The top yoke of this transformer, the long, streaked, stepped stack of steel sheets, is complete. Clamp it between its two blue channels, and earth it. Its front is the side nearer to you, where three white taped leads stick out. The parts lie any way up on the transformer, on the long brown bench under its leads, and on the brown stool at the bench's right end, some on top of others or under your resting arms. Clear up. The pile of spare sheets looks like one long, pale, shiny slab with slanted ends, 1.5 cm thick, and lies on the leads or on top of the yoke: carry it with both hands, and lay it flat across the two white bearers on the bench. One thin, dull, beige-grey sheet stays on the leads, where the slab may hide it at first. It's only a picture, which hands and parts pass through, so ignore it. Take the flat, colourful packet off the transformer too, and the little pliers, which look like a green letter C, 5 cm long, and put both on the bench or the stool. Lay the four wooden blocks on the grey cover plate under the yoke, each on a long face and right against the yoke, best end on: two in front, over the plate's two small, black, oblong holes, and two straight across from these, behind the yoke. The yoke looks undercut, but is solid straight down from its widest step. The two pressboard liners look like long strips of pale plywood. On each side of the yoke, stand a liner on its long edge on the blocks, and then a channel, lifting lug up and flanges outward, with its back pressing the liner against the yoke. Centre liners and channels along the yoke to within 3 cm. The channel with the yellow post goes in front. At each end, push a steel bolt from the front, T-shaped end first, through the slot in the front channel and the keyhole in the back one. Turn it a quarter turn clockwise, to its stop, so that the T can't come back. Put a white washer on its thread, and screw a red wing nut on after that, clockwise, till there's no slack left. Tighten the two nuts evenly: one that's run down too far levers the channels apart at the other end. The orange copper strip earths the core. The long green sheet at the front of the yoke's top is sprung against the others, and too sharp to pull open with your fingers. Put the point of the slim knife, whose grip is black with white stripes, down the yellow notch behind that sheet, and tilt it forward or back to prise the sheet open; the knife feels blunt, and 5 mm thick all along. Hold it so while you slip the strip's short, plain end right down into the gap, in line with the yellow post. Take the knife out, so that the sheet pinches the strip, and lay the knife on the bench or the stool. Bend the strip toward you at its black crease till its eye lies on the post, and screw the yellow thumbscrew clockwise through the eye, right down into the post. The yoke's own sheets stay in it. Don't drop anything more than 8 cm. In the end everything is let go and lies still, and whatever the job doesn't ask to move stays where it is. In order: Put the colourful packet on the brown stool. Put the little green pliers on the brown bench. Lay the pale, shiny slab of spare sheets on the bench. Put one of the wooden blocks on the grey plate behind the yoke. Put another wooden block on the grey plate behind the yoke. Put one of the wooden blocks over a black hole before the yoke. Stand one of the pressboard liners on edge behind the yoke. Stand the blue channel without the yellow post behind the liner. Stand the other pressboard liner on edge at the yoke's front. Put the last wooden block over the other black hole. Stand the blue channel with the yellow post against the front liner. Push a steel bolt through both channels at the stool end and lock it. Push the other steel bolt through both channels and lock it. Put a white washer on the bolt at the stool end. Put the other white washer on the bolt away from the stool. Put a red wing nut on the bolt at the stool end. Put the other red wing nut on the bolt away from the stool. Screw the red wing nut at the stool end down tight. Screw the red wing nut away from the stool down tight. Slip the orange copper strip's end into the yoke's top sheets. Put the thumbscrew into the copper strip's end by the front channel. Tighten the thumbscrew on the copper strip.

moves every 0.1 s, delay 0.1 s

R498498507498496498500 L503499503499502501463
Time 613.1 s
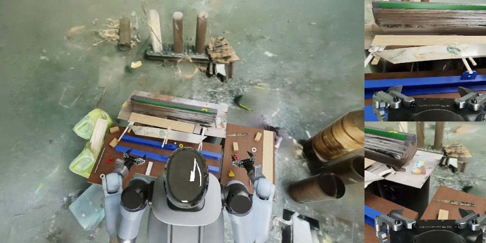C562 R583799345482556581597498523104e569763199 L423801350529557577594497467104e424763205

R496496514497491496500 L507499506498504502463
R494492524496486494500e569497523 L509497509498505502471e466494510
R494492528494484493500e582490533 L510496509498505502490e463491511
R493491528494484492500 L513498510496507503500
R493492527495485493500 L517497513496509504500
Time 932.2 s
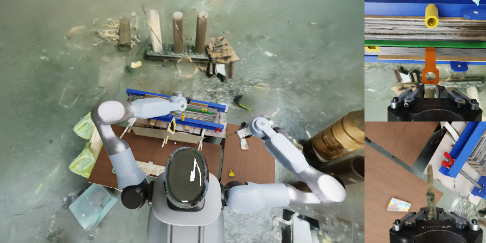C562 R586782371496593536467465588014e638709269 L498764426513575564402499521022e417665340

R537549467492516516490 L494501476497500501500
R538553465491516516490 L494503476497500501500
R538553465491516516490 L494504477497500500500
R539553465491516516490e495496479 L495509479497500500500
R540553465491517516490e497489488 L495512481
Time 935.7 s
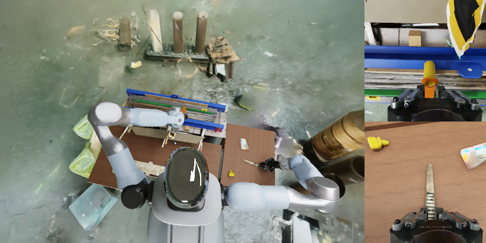C562 R627845335453586519538500592014e638712266 L493782405511583555402499521021e413668340

R500503500 L500506499
R500500500 L500500500
R500500500 L500500500500500500500
L500499499
hold
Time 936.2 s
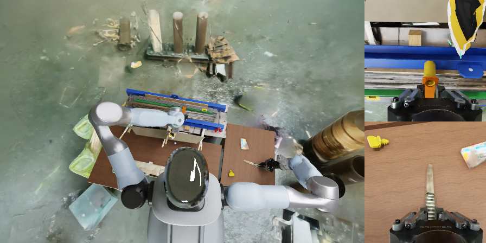C562 R628846335453586519538500592014e638712267 L494782405511583555402500521021e414669341

hold
R499500502
R499501502
R499502502
R500500500
hold
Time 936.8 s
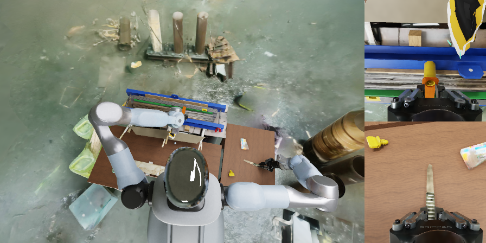C562 R627846335453586520538500592014e638712268 L494782405511583555402500521021e414669341

R500499500
hold
hold
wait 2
R500500500500500500514 L497489499
R499500500500500500512 L494479497
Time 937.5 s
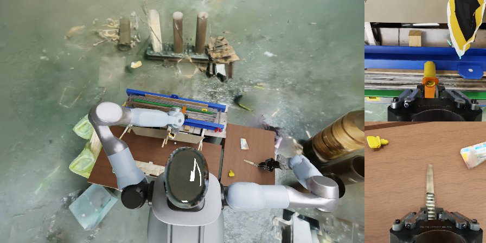C562 R628846335453586519538500592014e638712267 L493782405511583555402499521021e412668340

R499500500500500500510 L482470496500497498500
R500499501 L471468493499494496500
R503488500 L452479491498488493500
R506476498 L439491490497483491500
R496467495503507501529 L431500487496481491500
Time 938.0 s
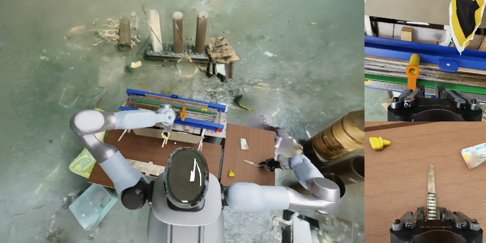C562 R628843334453587518538501592024e637712262 L478770401511583555401507509021e397666327

R484464492504513502529 L434499488497482491500
R462476484506521504521 L434499488497482490500
R448488484508526504506 L434499489496481490500e446542445
R438495476506528506500e461493430 L434498489496481490500
R437495476506528506500e458487441 L435497489497482489500
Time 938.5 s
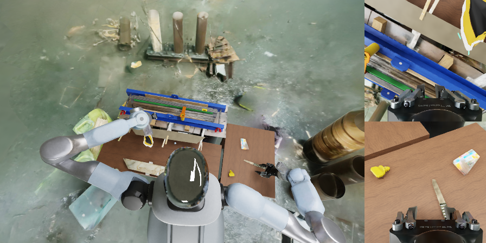C562 R617833326461583541569496573053e626718225 L444769394507585553406523475021e371682302

R438496474506528505500 L438498490497483490500
R438497473505529506500 L441498491497483490500
R440495477505527506500 L460497496499488493500
R443495479506526506500 L478498499500493495500
R455497483505520505500e458496474 L482498499499495497500
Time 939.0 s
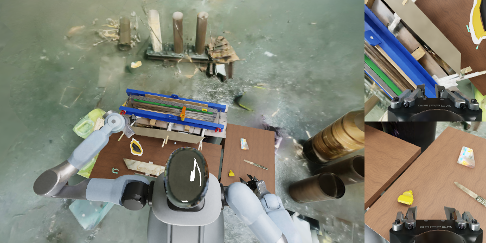C562 R592831313484575564596496528053e602715198 L419769388506586551420534451021e359710278

R466497488503514504500e471496485 L478498499499494497500
R478498492502509502500 L471497498499492496500
R483499492501508502500 L464498496499490494500
R491500496501505501500 L470497498499491495500
R495499499 L479497500500493496500
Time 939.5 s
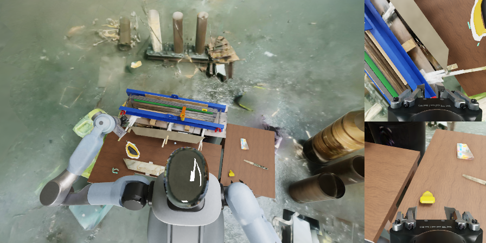C562 R579831308495572570600500507053e587714189 L406768386506587549429538441021e359723271

L484497500500495497500
L484500499499496497500
L490499500e500500496
L495499501e499496497
L498501500
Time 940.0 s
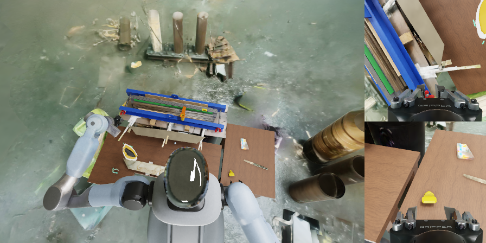C562 R579830308496571570600500506053e586714188 L399767385506587549435541436021e360729269

hold
hold
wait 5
R500508507
R500515514
R500521521500500499500
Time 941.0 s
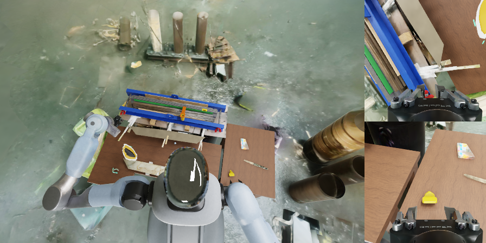C562 R578832309496571570600500506053e587717189 L399768385506587549435541436021e360728268

R501523523
R500520521500500499500
R501516516
R500513511
R501510509
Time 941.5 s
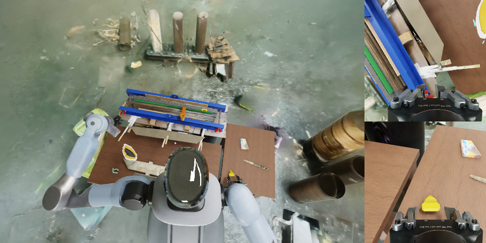C562 R578841318497571570600499505053e590732193 L399768385506587549435541436021e360728268

R501506505
R501503502
R501502500499500499460
R502501500499500499460
R500500501500499500460
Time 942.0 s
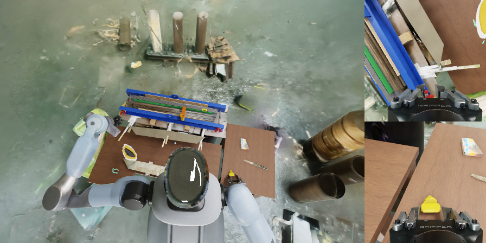C562 R578843320498572570600498505039e590736194 L399768385506587549435541436021e360728268

R500500502500499500465
R501500501500500500465
R502500501500500500465
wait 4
R501489501
R501477501
R512471513503493491490
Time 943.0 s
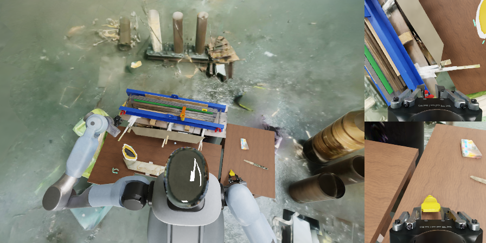C562 R579840320497572569600498505035e592735194 L399768385506587549435541436021e360728268

R524471525505487482490
R533477534507484477490
R534483535507483476490
R534484538508483475490
R531482539508483475490
